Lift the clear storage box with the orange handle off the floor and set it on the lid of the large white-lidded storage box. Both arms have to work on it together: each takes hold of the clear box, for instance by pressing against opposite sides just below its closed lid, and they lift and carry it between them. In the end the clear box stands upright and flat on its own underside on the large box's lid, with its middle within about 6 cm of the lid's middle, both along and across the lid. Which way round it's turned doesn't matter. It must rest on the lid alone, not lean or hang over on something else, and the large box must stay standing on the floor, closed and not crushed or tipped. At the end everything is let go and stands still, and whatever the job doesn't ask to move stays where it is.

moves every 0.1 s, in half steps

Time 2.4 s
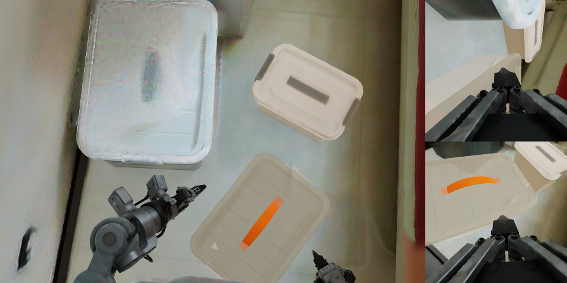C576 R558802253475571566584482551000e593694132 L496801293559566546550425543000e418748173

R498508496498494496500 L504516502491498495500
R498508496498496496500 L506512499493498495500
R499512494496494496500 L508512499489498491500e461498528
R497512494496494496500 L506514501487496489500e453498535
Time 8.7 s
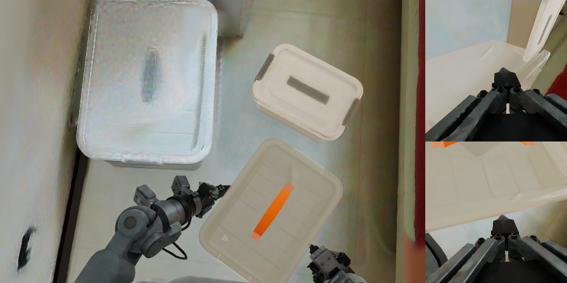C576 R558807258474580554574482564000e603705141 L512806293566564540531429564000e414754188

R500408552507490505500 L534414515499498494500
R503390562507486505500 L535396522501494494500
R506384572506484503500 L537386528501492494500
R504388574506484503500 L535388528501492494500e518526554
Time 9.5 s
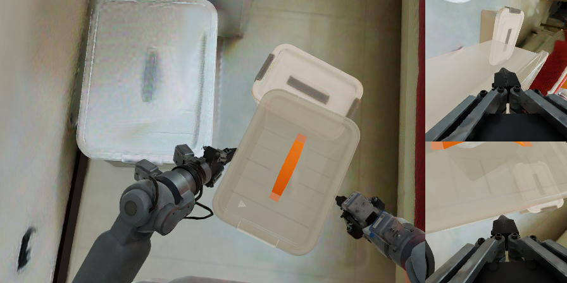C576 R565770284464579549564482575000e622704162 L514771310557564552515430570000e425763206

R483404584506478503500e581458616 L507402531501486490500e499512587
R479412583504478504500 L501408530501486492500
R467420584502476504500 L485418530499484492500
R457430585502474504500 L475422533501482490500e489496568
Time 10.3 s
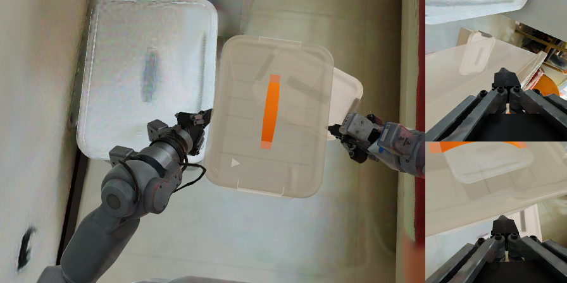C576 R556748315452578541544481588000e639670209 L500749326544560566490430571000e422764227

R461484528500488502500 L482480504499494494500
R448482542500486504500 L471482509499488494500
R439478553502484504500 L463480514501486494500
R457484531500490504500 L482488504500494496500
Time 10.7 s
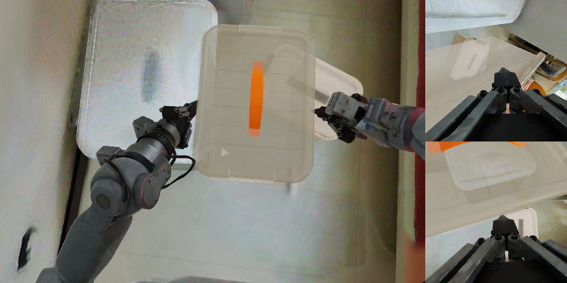C576 R549746323449578537537481591000e636659225 L492746329539559571481430569000e422764226

R453486529500488504500 L482490502500494496500
R440486539500486504500 L471490507500490496500
R431484548502484504500 L461488512500486496500
R449486530503488506500 L482490504500492496500
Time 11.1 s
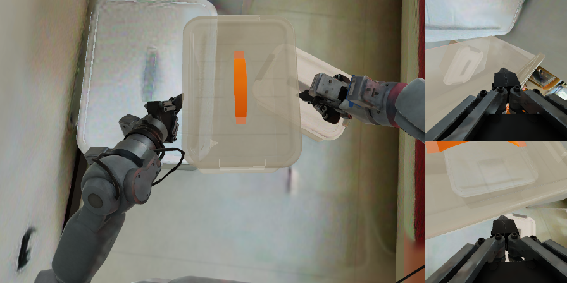C576 R542746331447578534532481593000e631654236 L485745332533559574474431567000e422764226

R447488528501488506500 L482492504502494496500e513504489
R433488535498486504500 L471494509502492496500e514506484
R424484544500484504500 L461494512500488496500
R444484526501488506500 L483496506500494496500
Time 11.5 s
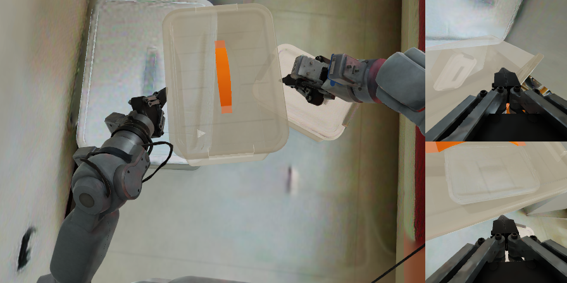C576 R533745339444578530525482595000e624651250 L475744336527558577466431564000e423764224

R444486526501488506500 L485498506500494496500
R431488533501486506500 L475498511499492494500
R420486543501484506500 L463498514499490494500
R442486524501488506500 L485500506500494496500
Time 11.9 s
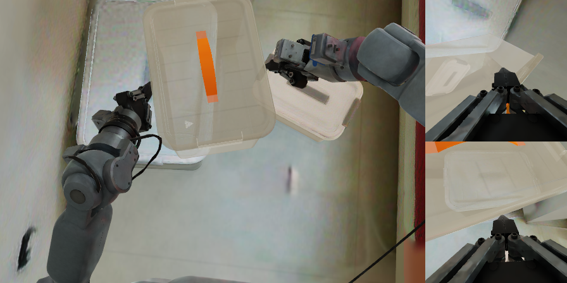C576 R525745346442578526519482596000e618651259 L468744339522557579460431561000e423765223

R440486524501488506500 L485500508500494496500e518504500
R429488532500486504500 L477500512500494496500e520506502
R416488539500484504500 L465500516500490496500
R438486523501488506500 L487500507
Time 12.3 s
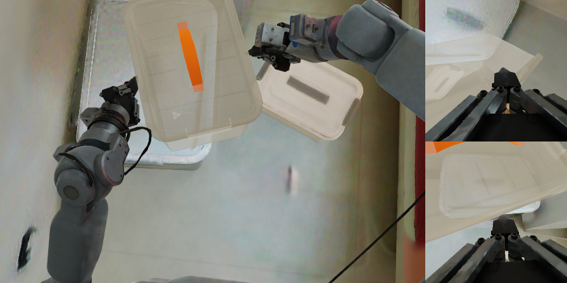C576 R516745355441578522512481597000e608652270 L460744342515557581454431557000e426765223

R438488523501488508500 L487500509500496496500
R427490528499484506500 L477502514500494496500
R413492535499484506500 L468502519500490496500
R436488523501488506500 L489500511
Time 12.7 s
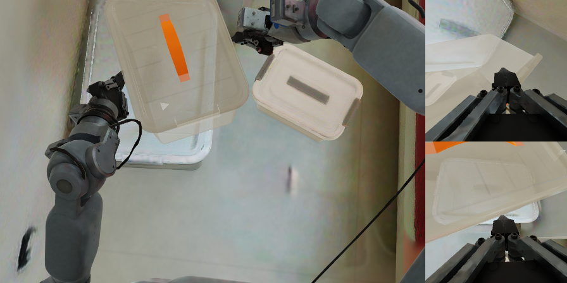C576 R508746361440578518506482598000e600654277 L452745346510557582450432553000e426765223

R436492519501488506500 L489504513500496498500
R424496526499484506500 L480508516502494498500e520506500
R413502531499482506500 L470510519502490496500e524506499
R435496517499488506500 L487508509
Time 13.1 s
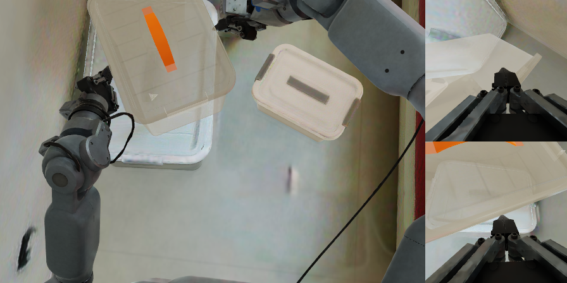C576 R498747369439578514499482598000e588659286 L444746350504556583445432548000e429766223

R437506515499488506500 L489518511498498498500
R430516520499486506500 L484528516500496498500
R424524522499486506500 L480532516500494498500
R439512511499488506500 L495526509
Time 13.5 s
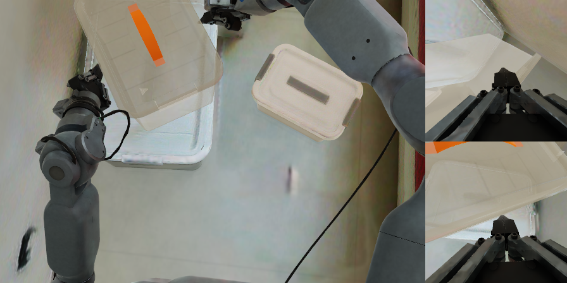C576 R491752376438577510493482598000e578666291 L438751353498556583443432545000e430766221

R454516499499492506500 L507528505
R461522492499494506500e487538509 L514534502500504498500
R465528488498494504500e491540507 L516534500
R462516486497494506500 L518526500
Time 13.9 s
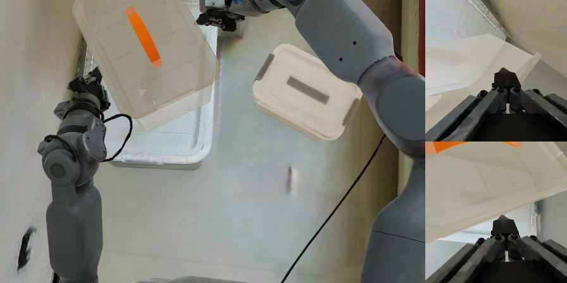C576 R489758377438578510492481598000e574672293 L436757354498556583442432545000e433767218

R464510484497494506500 L520520500
R466508482499494506500 L522516500
R466508482499494506500 L522514500
R466506480498494504500 L522508500
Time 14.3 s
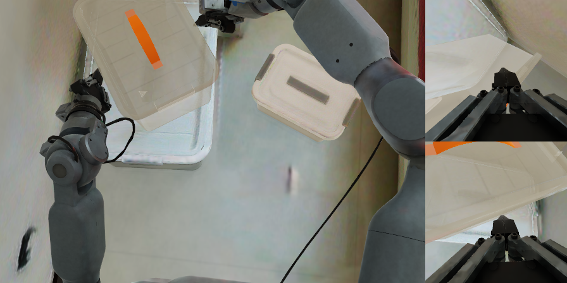C576 R488760378437577510492481598000e574674293 L436760354497556583442431544000e434767216

R468508479496494504500 L524512499
R467510477496494504500e500526502 L522514500e491498493
R467510477496494504500e502526502 L524514497e487498493
R464498480497496508500 L522508498
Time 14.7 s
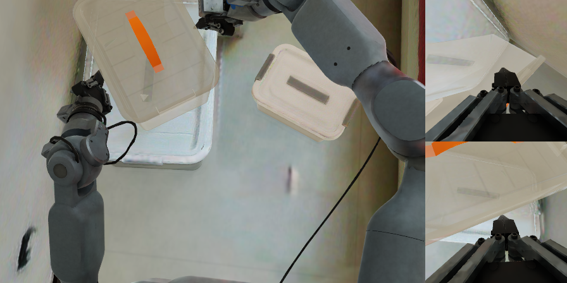C576 R488763378438578510492481598000e574678294 L436763354497556583442431544000e433766214

R468492479497494506500 L522502500
R468492479497494506500 L522500500
R468494479497494506500 L522498500
R468494479499494506500 L522498500
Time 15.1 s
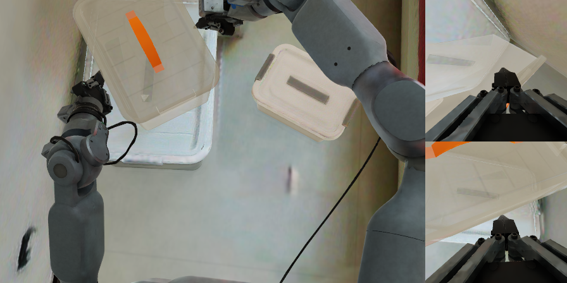C576 R488763378438577510493481598000e574678294 L436763354498556583442432545000e432766214

R468492479499494506500 L522498500
R467492477497494506500 L522498500
R468492479497494506500 L522498500
R468492479497494506500 L522498500
R468492479499494506500 L522498500
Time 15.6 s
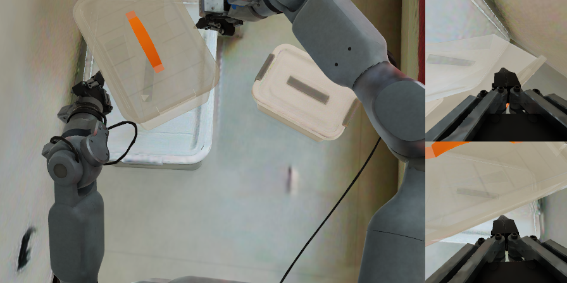C576 R488763378437577510493481598000e574678293 L436763354498556583442432545000e432766214

R468492479499494506500 L520498500
R468492479497494506500 L520498500
R468492479496494504500 L522498500
R474492485498494504500 L516500502
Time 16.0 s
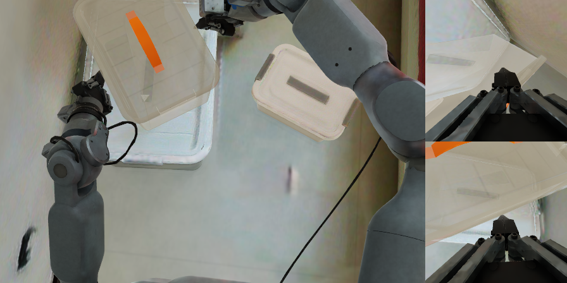C576 R489763378437577510493481598000e575678293 L436763354498556583442432545000e432766214

R483494490499494506500 L511502505
R502492498499494506500 L495498494
R519490508496496504500 L478496482
R538478514 L472486461
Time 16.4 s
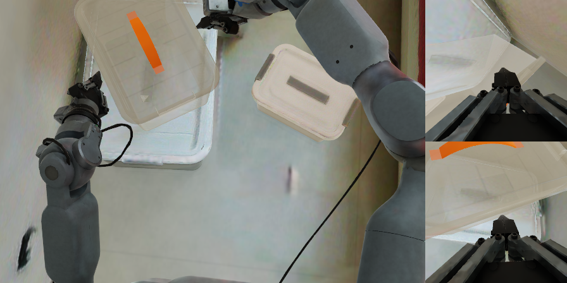C576 R491761378435576507489483598000e574679294 L435763352501556583442433546000e431766212

R548472515 L475478452
R543470511 L485476455
R523478508 L491486475
R528468503502500502540 L496478462500498500540e483492474
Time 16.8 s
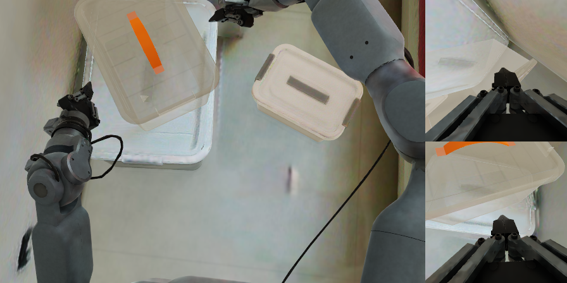C576 R498757379435576507490482598004e577677293 L432759344500556583442433546004e429765206

R544450499500500502540 L498464442500500500540e482488460
R534460502500500500540 L498470458500500502540
R508484501502500500540e512504497 L496488484500500502540
R496500496500500500540e508510499 L502498496500500500540
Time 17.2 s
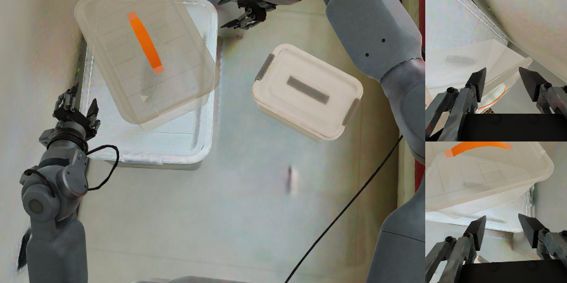C576 R503751379436577508490482598060e581675291 L431755338500556583442433546059e427763202

R496498498498500504540 L502500498500500500540
R500500500498500502531 L500500498500500500533
R500500500500502502518 L500500498500500500519
R498500500500500500507 L500500498500500500508
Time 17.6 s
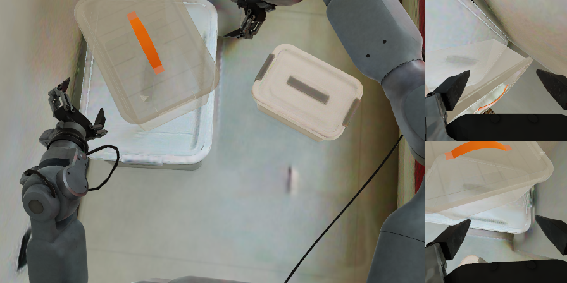C576 R503751379435576507490482598098e582675291 L431755338500556583442433546099e427763202

hold
hold
hold
hold
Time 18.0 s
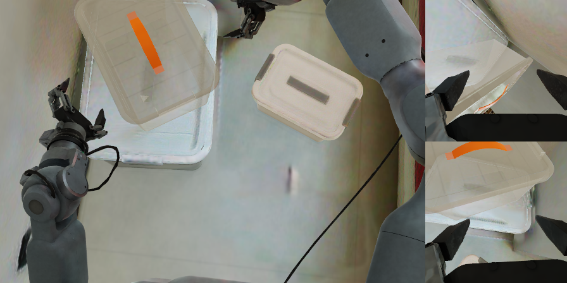C576 R503751379435576507490482598099e581675291 L431755338500556583442433546099e427763201

hold
hold
hold
hold
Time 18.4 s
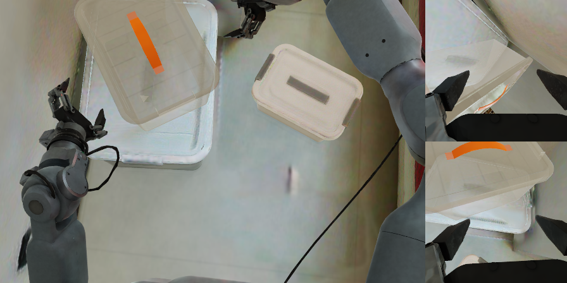C576 R503751379435576507490482598099e581675291 L431755338500556583442433546099e427763201

hold
hold
hold
hold
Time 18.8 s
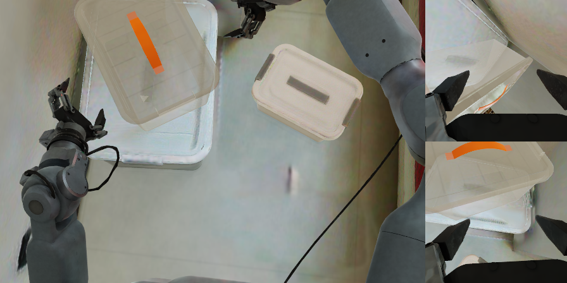C576 R503751379435576507490482598099e581675291 L431755338500556583442433546099e427763201

hold
hold
hold
